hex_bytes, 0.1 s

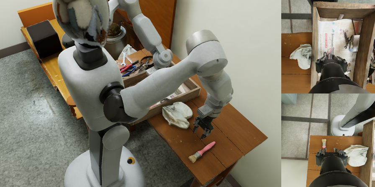R 286 1001 577, -14 99 -9, -57 -1 82, 43. L 116 1071 914, 1 100 0, -54 0 84, 18. Camera 1130, 0 76 65, 100 0 0

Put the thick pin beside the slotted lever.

80080080080080080092490B8EB7FE7FD80D78FDBA
